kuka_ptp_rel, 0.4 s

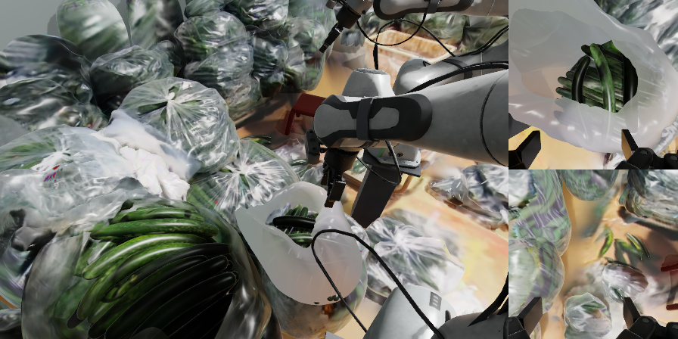R joints -5 -64 -7 -162 -2 127 -10, 351 -534 900, 49 0 -87, 0 -100 0, 88. L joints -12 -18 -56 -138 -9 120 -78, 177 82 729, 7 16 -98, 30 -95 -13, 88. Camera 166 634 1332, 28 -66 -70, -92 -38 0

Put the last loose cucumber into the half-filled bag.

L: PTP_REL {A1 0.27, A2 0.42, A3 -0.37, A4 0.21, A5 0.35, A6 -0.03, A7 -0.32}
L: GRIP(88.4)
